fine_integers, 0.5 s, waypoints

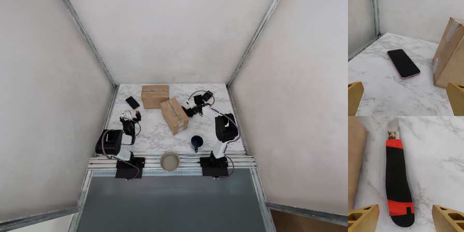R 412 -158 63, 43 27 -86, 56 -83 2, 60. L 355 331 121, 97 21 -15, 23 -96 13, 93. Camera -157 1 984, 49 -1 -87, -1 -100 1
41209,-15837,6282,-27742,-8537,-7675,5959,35486,33132,12074,-23068,-4044,-20194,9300

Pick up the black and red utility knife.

41225,-14643,6557,-27326,-9175,-7301,5798,35487,33132,12077,-23067,-4044,-20195,9300
